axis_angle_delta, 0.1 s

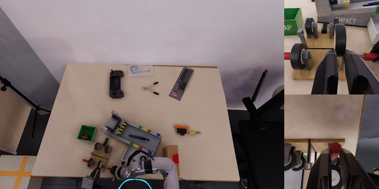R 173 150 43, 16 62 -77, -97 24 0, 12. L 166 222 70, 94 -23 -26, -24 -97 0, 12. Camera 67 -24 1099, 48 3 -88, 5 -100 -1

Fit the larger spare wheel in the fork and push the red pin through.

right position: 0.0 0.0 0.0; rotation: 0.24 -0.95 0.18 0.1; gripper: 0.0
left position: 0.0 0.1 -1.0; rotation: 0.79 0.61 -0.03 0.3; gripper: 0.0
